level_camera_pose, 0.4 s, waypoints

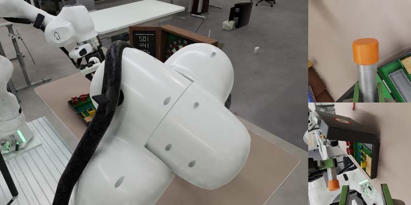R -18 556 785, -68 45 58, 32 89 -31, 40. L -197 550 886, 28 95 -11, -95 26 -15, 22. Camera 720, 0 58 82, 100 0 0
R495639446432545558532589469040 L451637472528595489405526485022

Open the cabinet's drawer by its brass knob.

R499643453444557560542582461040 L444642477526597498409524467000
